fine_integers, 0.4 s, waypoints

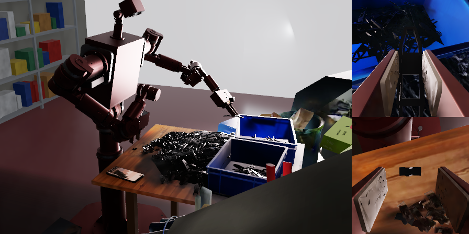R 78 26 61, -19 6 -98, 24 97 1, 42. L 542 262 178, 70 -25 -67, -19 -97 17, 19. Camera 923 -1679 872, -32 88 -34, 94 34 0
7778,2617,6074,-3552,-29227,-550,4197,54232,26215,17778,26736,-1613,11433,1850

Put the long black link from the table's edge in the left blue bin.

7703,2602,5782,-3638,-29184,-536,4192,65270,27783,17724,29134,1450,8948,0
